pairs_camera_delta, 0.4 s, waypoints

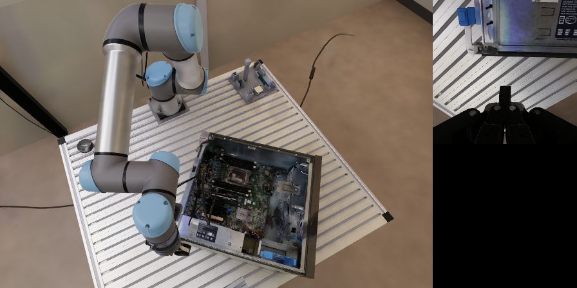R -136 322 731, -4 58 81, 97 22 -11, 0. Camera 997, 0 -46 -89

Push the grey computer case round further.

position x=+2 y=+21 z=+58 rotation rx=+20.0 ry=+4.6 rz=-2.6
